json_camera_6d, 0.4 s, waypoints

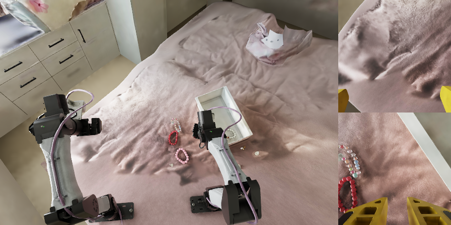R 156 93 950, 0 1 100, 97 25 0, 20. L -339 59 771, -4 8 100, 100 -8 4, 94. Camera 979, -2 -54 -84
{"right": {"position": [0.156, 0.093, 0.950], "rotation": [0.249, -0.969, 0.014, 0.969, 0.249, 0.001], "gripper": 0.020}, "left": {"position": [-0.339, 0.059, 0.771], "rotation": [-0.086, -0.994, 0.074, 0.996, -0.083, 0.043], "gripper": 0.094}}

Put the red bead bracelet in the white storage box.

{"right": {"position": [0.015, 0.102, 0.977], "rotation": [0.679, -0.727, 0.100, 0.734, 0.671, -0.105], "gripper": 0.020}, "left": {"position": [-0.339, 0.059, 0.771], "rotation": [-0.086, -0.994, 0.074, 0.996, -0.083, 0.043], "gripper": 0.094}}
